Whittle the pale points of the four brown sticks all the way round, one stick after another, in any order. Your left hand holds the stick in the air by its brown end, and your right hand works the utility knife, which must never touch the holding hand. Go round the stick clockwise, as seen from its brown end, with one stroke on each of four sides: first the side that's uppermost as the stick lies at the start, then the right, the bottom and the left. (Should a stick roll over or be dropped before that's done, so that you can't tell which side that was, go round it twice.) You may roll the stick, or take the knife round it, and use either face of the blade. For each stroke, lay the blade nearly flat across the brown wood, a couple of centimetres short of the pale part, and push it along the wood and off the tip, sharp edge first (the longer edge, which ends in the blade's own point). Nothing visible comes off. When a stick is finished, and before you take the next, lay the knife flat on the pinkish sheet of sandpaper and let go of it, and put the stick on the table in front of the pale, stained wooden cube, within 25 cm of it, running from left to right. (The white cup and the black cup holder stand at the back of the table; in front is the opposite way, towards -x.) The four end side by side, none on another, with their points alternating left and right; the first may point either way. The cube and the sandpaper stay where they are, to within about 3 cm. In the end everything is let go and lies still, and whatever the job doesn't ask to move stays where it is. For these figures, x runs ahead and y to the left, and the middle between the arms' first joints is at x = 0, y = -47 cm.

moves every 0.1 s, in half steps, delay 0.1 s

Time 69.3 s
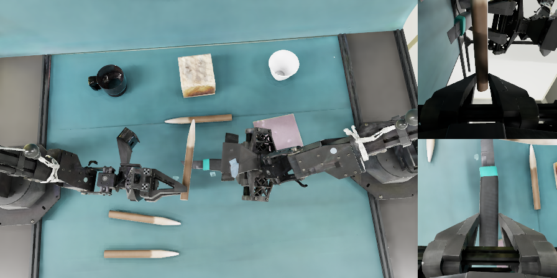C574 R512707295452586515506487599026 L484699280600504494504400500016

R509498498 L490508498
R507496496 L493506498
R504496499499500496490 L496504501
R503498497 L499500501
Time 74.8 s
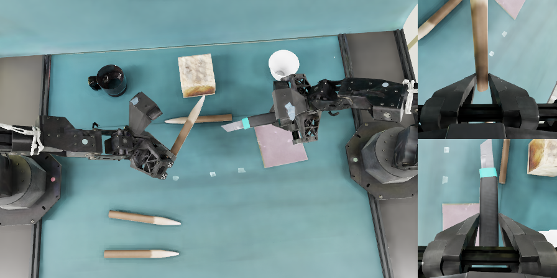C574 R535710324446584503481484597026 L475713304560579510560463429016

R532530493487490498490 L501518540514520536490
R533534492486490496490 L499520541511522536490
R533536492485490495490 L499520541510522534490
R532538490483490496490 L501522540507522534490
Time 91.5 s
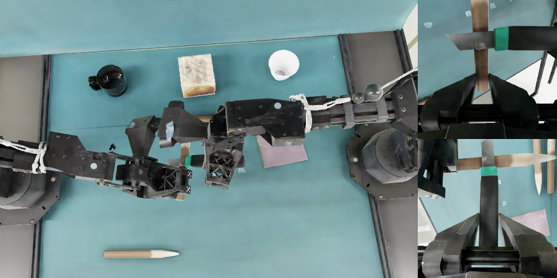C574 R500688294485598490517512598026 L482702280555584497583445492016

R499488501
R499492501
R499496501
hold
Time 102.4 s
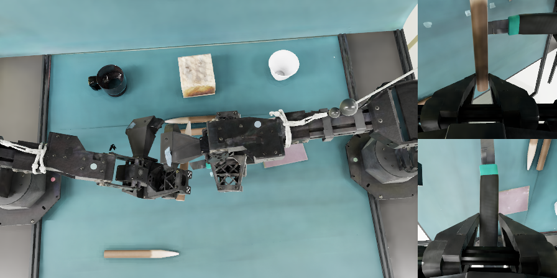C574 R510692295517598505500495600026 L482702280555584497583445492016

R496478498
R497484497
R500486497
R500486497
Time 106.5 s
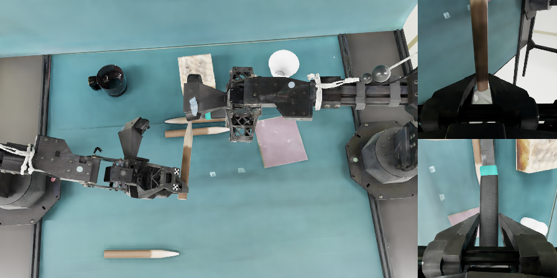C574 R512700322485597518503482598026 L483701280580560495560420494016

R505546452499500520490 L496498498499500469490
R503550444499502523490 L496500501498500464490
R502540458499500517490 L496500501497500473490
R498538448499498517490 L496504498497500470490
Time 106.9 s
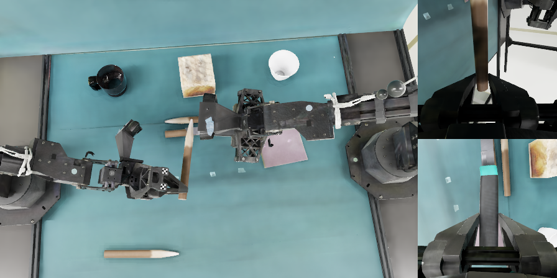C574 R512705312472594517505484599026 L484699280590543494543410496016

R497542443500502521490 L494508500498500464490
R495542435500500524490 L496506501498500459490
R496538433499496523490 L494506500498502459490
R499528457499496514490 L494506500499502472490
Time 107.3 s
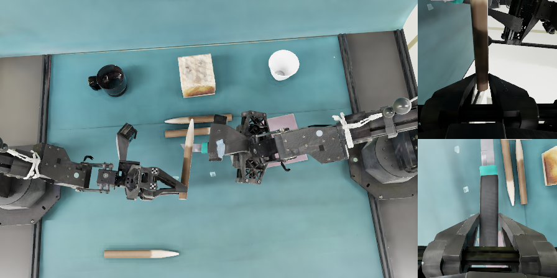C574 R510709302457589517509486599026 L484699280598520493520402497016

R506520471501496510490 L493508498497500476490
R510516472500496508490 L493508501497500476490
R511516479 L493508501498500483490
R514508485499494499490 L493508501499500493490
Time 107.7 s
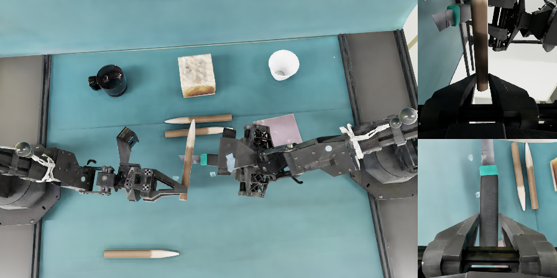C574 R510709296450585515508487599026 L484699280600505493505400499016

R517504495499496493490 L491510502
R517502498499498493490 L491512502
R516502499500498492490 L491512502
R511500498499498493490 L492510500
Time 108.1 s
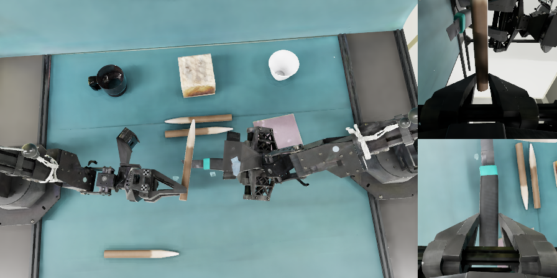C574 R512707295451586514506488599026 L484699280600504493504400499016

R507498499 L494508503
R504496499 L496504501
R503498500
hold
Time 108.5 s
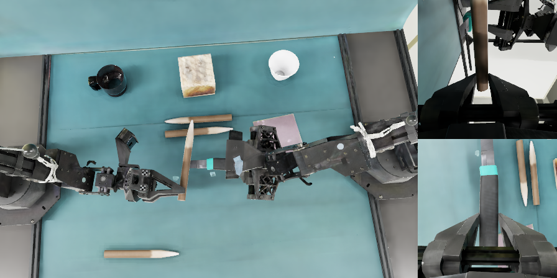C574 R514705295452587513505488599026 L483700280600505493505400499016

R499508499
R497508500
R499510499
R497510500
R497510500
R497510500
R499510499
R499508499
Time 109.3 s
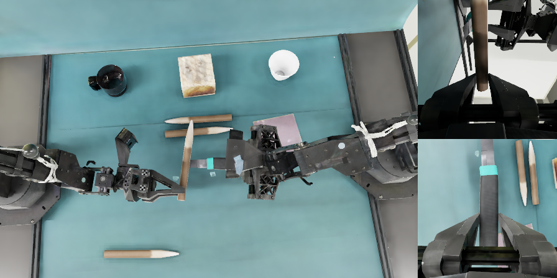C574 R514705295453587513505488599026 L483701280600505493505400499016

R500506500
hold
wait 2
R496496496503502503490
R492490491505504509490
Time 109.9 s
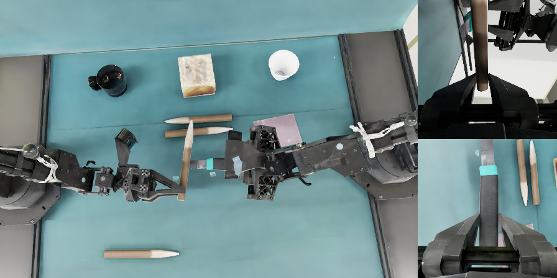C574 R513705295453587514506488599026 L483701280600505493505400499016

R486484488506506513490
R485484492505506514490
R487488501504504510490
R491492508503504506490
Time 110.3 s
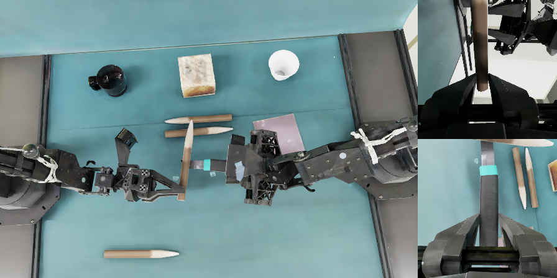C574 R511703293447583518510486598026 L483701280600505493505400499016

R493494519
R493496531501506501490
R493494546506508500490
R497494556510508499490
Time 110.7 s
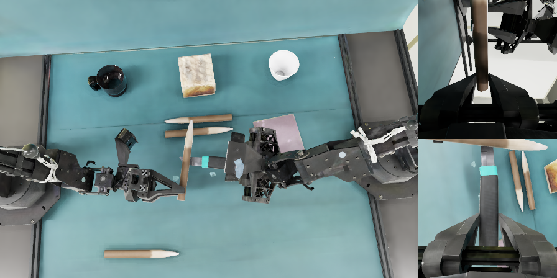C574 R511703297447583520512484598026 L483701280600505493505400499016

R497494562510508499490
R495492563511508501490
R495492566510510502490
R495490566508510503490
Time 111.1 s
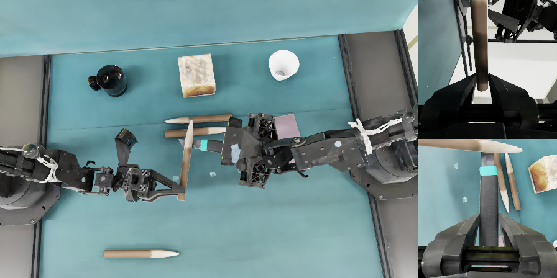C574 R510702306448581527516479596026 L483701280600505493505400499016

R494492568506510503490
R492492566504508504490
R494494568503506503490
R497494565
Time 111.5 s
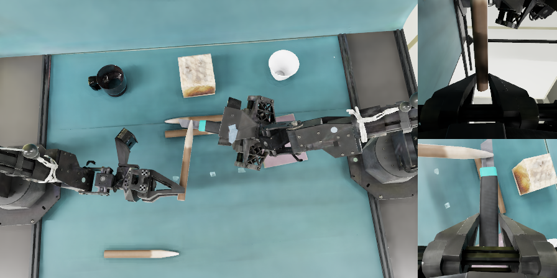C574 R509701317448580531520476595026 L483701280600505493505400499016

R517496546501500501490 L501502504490498509490
R537498529501498499490 L501502513481494517490
R553502514501492499490 L509500522476490524490
R559504509500490497490 L515498529476488530490
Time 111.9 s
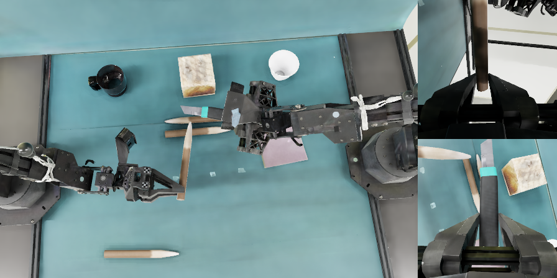C574 R513701323448580530516475595026 L483703281599515494515402508016

R560510510497490497490 L520502531476486533490
R562514512494492497490 L521500532476484533490
R559516509493490498490 L522502531476482533490
R556518506492490497490 L524502532477482531490
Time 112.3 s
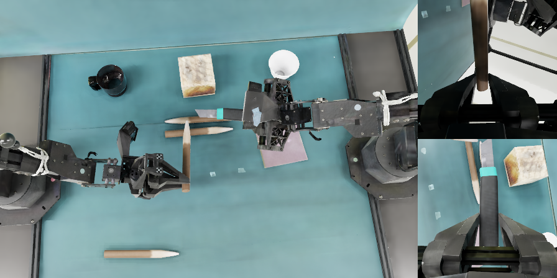C574 R522702324447581525507475597026 L485706286593536499535410525016

R549520504492490497490 L525500534477480531490
R544522504492490497490 L527500533477480531490
R540522502490490498490 L525500531477478531490
R537522502490490498490 L525506531480478532490
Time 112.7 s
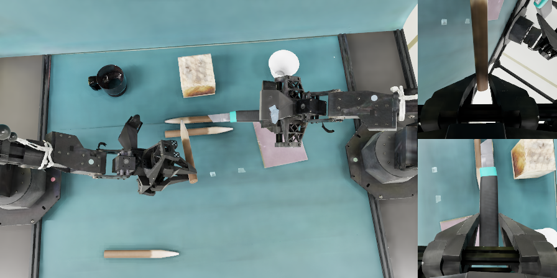C574 R529705324446583516496479598026 L489708292581558504550426544016

R533522500490492498490 L525510531480478532490
R533524500492492497490 L525512531478476533490
R531524499490492498490 L527510533480474532490
R531524499490490498490 L527510533481474533490
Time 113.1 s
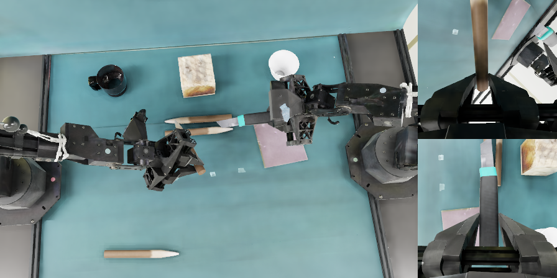C574 R533707324446584509488481598026 L491712296568573506556442559016

R530526497490492498490 L528510534483476532490
R530526497489492497490 L528510534483474532490
R531528496489490497490 L528512534483472532490
R531530496487490498490 L527512533484472530490
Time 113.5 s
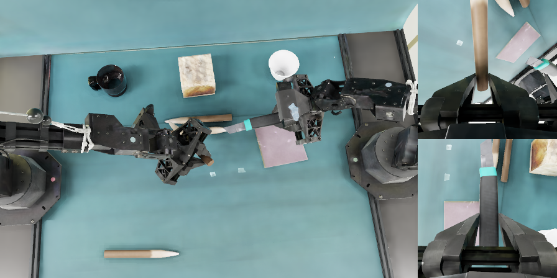C574 R537711324446584501477485596026 L495716302548588507556464575016

R530534494486490496490 L526514535486472532490
R530536494485490498490 L525514534486472532490
R532540490483490496490 L526516535488470532490
R532544490482490495490 L528516534488470532490
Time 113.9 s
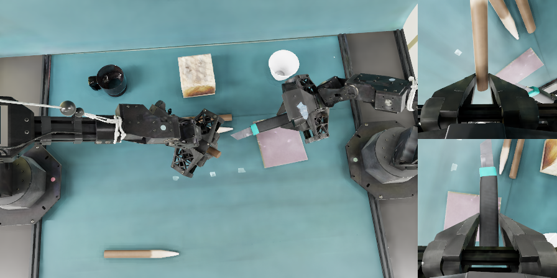C574 R541715324447584491468489594026 L499722307527596505548482586016

R530546489482490495490 L528518534490470531490
R530548489482488498490 L526520535490468531490
R529552487482488498490 L525520534490466528490
R526552487482490498490 L522520531493462525490
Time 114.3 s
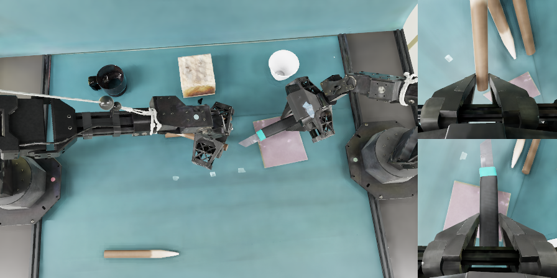C574 R544721323448584482459493591026 L503728312508600503535494594016

R525554486483490496490 L520518525495460518490
R522552486485492498490 L517518522496458514490
R519550485487492498490 L516516518498456510490
R518546484489494499490 L513512515500456506490
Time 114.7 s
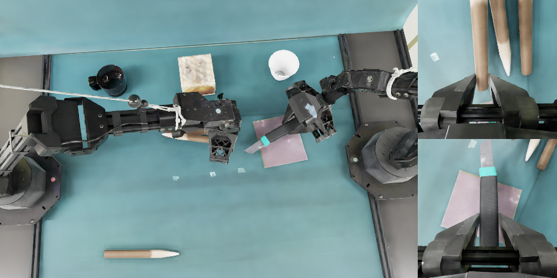C574 R546729323450583474451497587026 L505735315496600500510500599016

R515534487490498498490 L512502511500470500490
R513528488493500498490 L510496508500486497490
R512528486493500498490 L510496505500492497490
R512526486494500500490 L508496506502494496490
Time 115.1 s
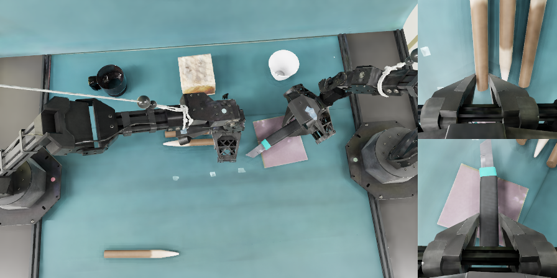C574 R546734323450582472447497585026 L506739316494600500498500600016

R513522488493502498490 L508492503502496496490
R512520489493502498490 L507492505
R512522486492504497490 L504496502
R512524486493504495490 L504496502
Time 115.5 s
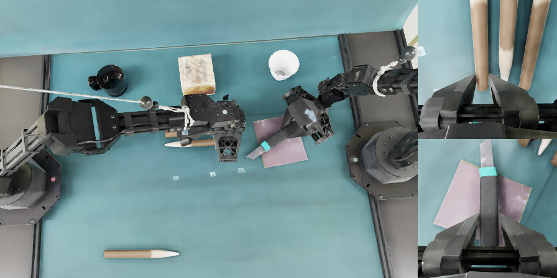C574 R546736323450582472446496584026 L506741317495600500498500600016

R512520486494504497490 L503498500
R512514486493502498490 L501496501
R512508484492502497490 L500496500
R512506484492502497490 L500496500
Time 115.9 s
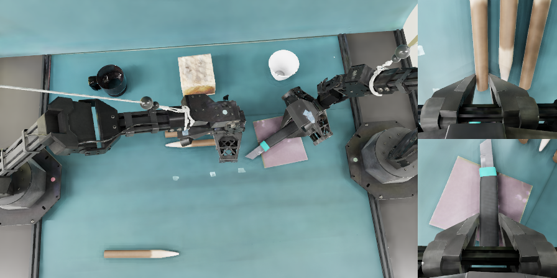C574 R546738323450582472447496585026 L507741317495600500498500600016

R512506484492502497490 L500496500
R512506484493502498490 L500496500
R511504488493502498490 L499496501
R506502492 L499496501
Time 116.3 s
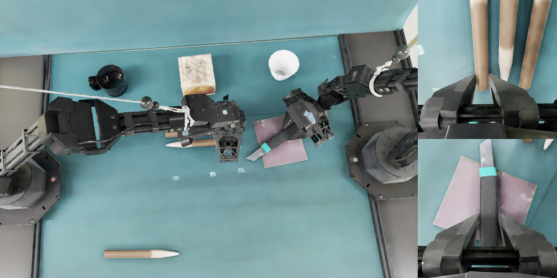C574 R548739322451582471447499585026 L507741317496600500497500600016

R503502497 L499496501
L499496501
L500496500
hold
R500500500500500500521 L500498500499498499514
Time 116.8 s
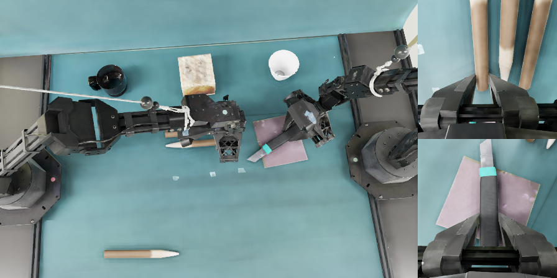C574 R548739321451582470447500585026 L507741317496600500497499600016

R500500500500500500521 L500498500499498499514
R500500500501500501517 L500496500500500500511
L501494501
L504494502
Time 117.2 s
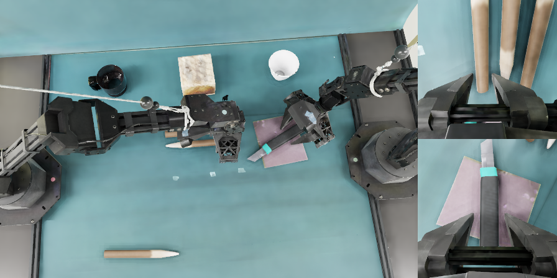C574 R548739321450581470447500585045 L506741317495600500496500600028

L504494502
L503494500
L503494500
L503494500
R500498500 L503476500
R500496500 L503460500
R500496500 L498444491500516497500
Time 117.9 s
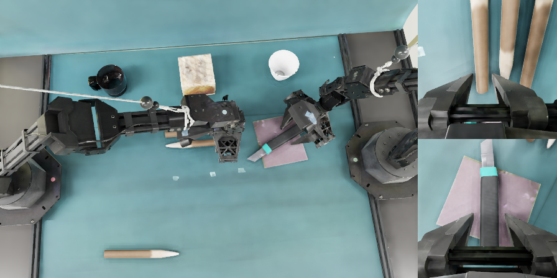C574 R548739321450582470447499585045 L506740317494600500496500600028

R500494500 L492434485499530496500
R499492501 L480442472499542496500
R499492501 L471456462499546499500
R497492500 L467466452499548499500
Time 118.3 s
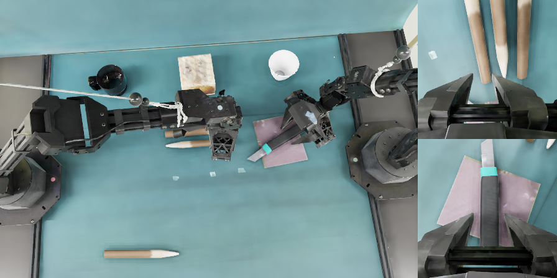C574 R548738321451582470447499585045 L503731315495600500517500599028

R499494499 L465472446499548499500
R499492501 L463478447497548497500
R499492501 L462482448499548499500
R500492500 L460484453499548499500
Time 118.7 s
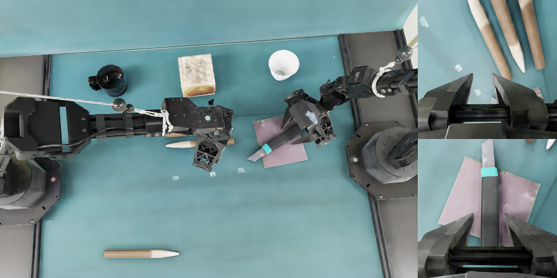C574 R548738321451582470447499585045 L496727308496600501545501589028

R499492501 L460486450499548499500
R499492501 L460488450499548499500
R497492503 L459490448499548499500
R499492501 L457494450499548501500
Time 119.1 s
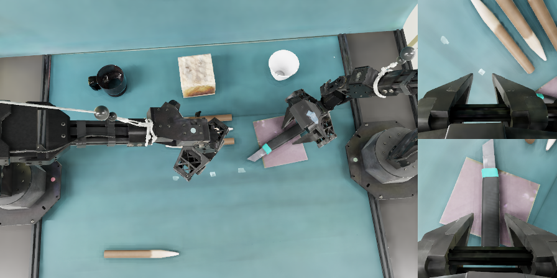C574 R549737321451582470447499585045 L490725300497600501569501573028

R497492503 L456496448499548501500
R498492504 L457498450499548501500
R498492504 L457498450500548500500
R497492503 L457500450499548499500
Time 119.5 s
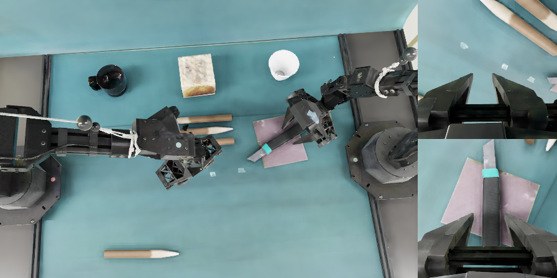C574 R549736321451582470447500585045 L483724293498600502587501550028

R497492503 L457502450500548500500
R497492503 L456504451499548501500
R497492503 L456504451499550501500
R498492504 L454504452499548501500
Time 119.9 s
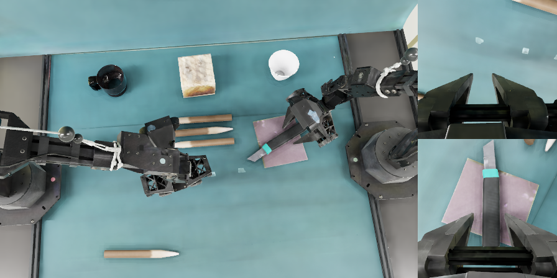C574 R549736321451582470447500585045 L476723285499600501597501523028

R497490506 L454506452500548500500
R497490506 L454508452500548500500
R496490504 L456508451500548500500
R497492506 L456510454500548503500
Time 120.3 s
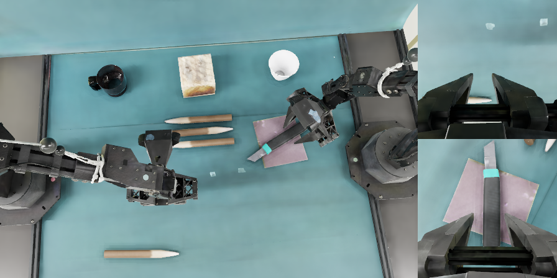C574 R549735321451582470447500585045 L468723277500600501600500491028

R495492507 L454510452500550503500
R495490507 L454512455500548503500
R495490507 L454512452500548500500
R497490506 L454514455500548500500
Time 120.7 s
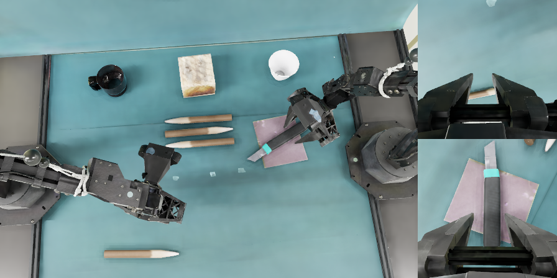C574 R550735321451582469447500585045 L462723270501600501594500466028

R495490507 L454514455501550501500
R494490508 L454516455501550501500
R495490507500500500500 L454518455501550501500
R495490507 L454520458501548501500
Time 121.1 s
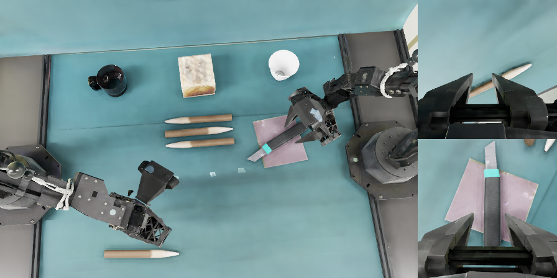C574 R550734321452582469447501585045 L456724262502600501580499440028

R494490508 L454520458501548501500
R492490510 L457520461503548503500
R492488510 L458520462503550503500
R492488510 L461522465501550501500
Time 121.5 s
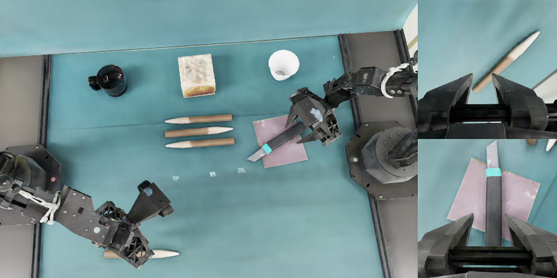C574 R551734320452582469447501585045 L449725255502600501559499420028

R492488510 L463522468501550501500
R494488511 L466522471501548501500
R494488511 L469522474503544503500
R491490511 L477520483503532503500
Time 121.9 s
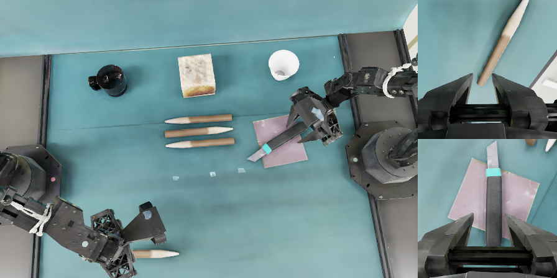C574 R551733321452582469447501585045 L445727250503600500534499406028

R491490511 L479520486503528503500
R491490511 L481524490503530503500
R492490510 L481524490503530503500
R494492508 L485522492503522503500
